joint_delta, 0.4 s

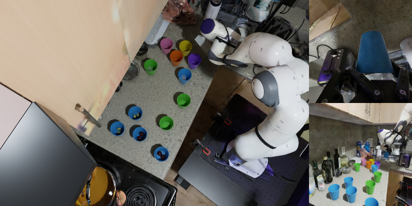R joints -45 16 9 -122 -53 136 112, 429 -428 184, -18 -51 -84, 94 -33 0, 77. Camera 285 389 1424, 17 -22 -96, -79 -61 0

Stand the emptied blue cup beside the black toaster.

R527526444495299478638460
